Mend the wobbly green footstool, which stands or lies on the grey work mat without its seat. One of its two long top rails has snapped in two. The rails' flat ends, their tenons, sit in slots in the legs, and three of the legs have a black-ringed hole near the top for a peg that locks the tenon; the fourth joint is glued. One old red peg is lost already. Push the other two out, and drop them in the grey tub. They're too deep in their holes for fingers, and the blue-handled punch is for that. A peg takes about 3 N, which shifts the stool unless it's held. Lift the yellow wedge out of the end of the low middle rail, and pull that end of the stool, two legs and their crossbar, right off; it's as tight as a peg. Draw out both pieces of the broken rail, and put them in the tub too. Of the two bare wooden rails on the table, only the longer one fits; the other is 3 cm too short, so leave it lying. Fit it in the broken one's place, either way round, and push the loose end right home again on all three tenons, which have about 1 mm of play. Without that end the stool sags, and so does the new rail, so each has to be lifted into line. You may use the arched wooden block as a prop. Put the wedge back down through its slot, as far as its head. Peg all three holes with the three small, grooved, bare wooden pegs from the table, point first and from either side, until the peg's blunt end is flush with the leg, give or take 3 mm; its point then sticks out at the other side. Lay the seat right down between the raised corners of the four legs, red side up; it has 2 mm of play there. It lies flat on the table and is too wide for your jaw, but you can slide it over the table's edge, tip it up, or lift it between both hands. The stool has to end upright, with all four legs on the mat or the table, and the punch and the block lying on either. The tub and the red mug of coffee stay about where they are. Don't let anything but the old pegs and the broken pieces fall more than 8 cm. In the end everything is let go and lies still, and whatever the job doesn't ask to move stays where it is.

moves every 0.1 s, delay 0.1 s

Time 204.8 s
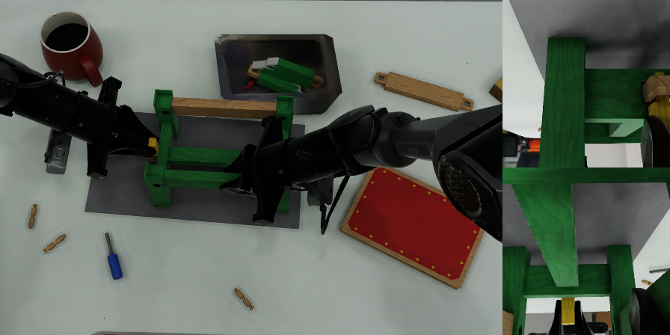C566 R492719343432573507490501400014 L466724357572569495506500600014

R505506498 L499505500500499502512
R505506498 L499504499
R505506498 L499504499
R505506498 L499504499
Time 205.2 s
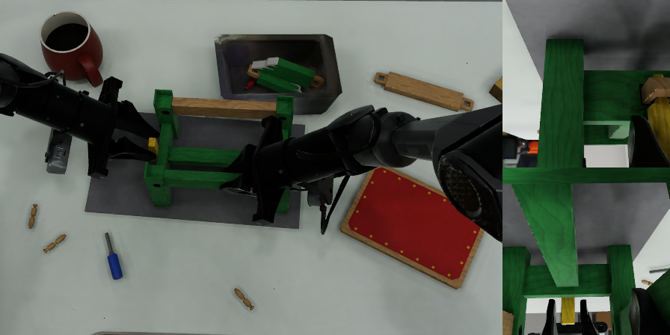C566 R492719343432573507490501400014 L466724357571570495506500600027

R505506498 L499503499
R505506498 L499502499
R505506498
R505506498
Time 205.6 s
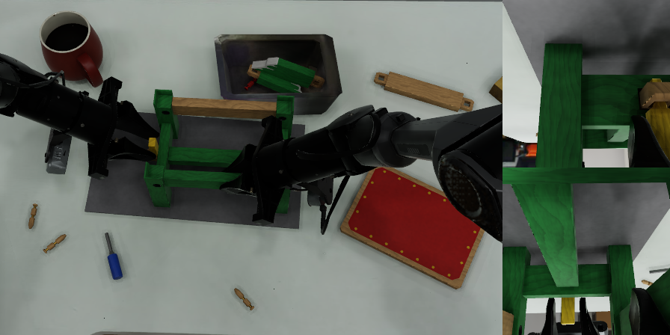C566 R492719343432573507490501400014 L465725358571571496506500600027

R505506498
R505506498
R505506498
R505506498
R505506498
R505506498
R505506498
R505506498
R505506498
R505506498
R505506498 L500499499
R505506498 L500498499499500500500
R505506498 L500498500499500500480
R505506498 L500498500499500500480
R505506498 L500498500500500500490
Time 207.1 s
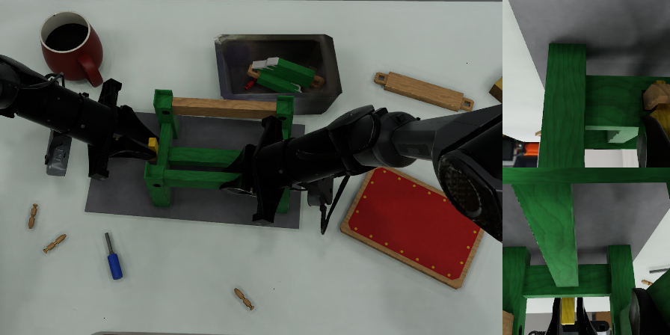C566 R492719343432572507490501400014 L465725357571571496505502600015

R505506498 L500498501500500500495
R505506498 L500498500500501500495
R505506498 L500498500500501500495
R505506498 L500498501
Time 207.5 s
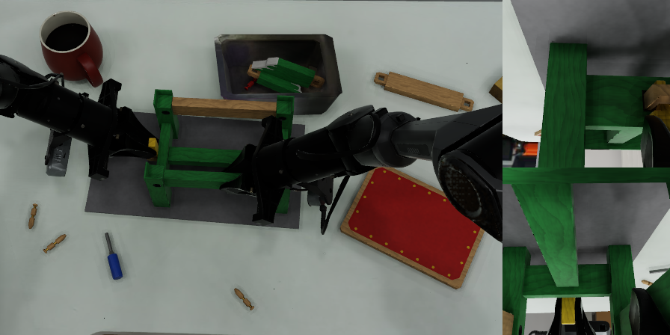C566 R492719343432572507490501400014 L465725357570571495504502600013

R505506498 L500498501
R505506498 L500499501501500500490
R505506498 L499502500
R505506498 L499504500501500501490
